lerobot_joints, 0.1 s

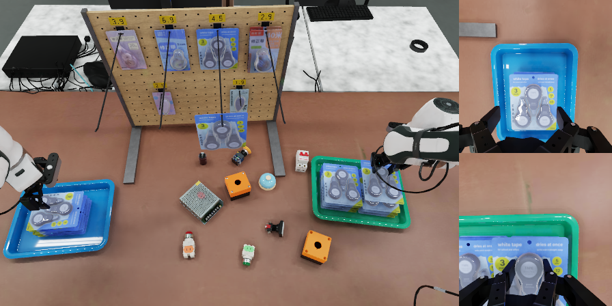R joints 9 9 -12 -135 7 146 -1, 517 -541 105, 2 0 -100, -12 -99 -1, 47. L joints -4 -22 7 -156 4 136 85, 384 545 186, 0 0 -100, -100 -8 0, 89. Camera -4 -2 1010, 55 0 -84, 0 -100 0
{"right_j1.pos": 8.9, "right_j2.pos": 9.4, "right_j3.pos": -12.3, "right_j4.pos": -135.1, "right_j5.pos": 6.8, "right_j6.pos": 145.8, "right_j7.pos": -0.5, "right_grip.pos": 53, "left_j1.pos": -4.0, "left_j2.pos": -21.7, "left_j3.pos": 7.1, "left_j4.pos": -156.2, "left_j5.pos": 3.6, "left_j6.pos": 135.8, "left_j7.pos": 85.2, "left_grip.pos": 99}

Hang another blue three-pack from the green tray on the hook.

{"right_j1.pos": 12.0, "right_j2.pos": -6.1, "right_j3.pos": -9.0, "right_j4.pos": -147.4, "right_j5.pos": -0.1, "right_j6.pos": 151.0, "right_j7.pos": 10.6, "right_grip.pos": 8, "left_j1.pos": -4.0, "left_j2.pos": -21.7, "left_j3.pos": 7.1, "left_j4.pos": -156.2, "left_j5.pos": 3.6, "left_j6.pos": 135.8, "left_j7.pos": 85.2, "left_grip.pos": 99}
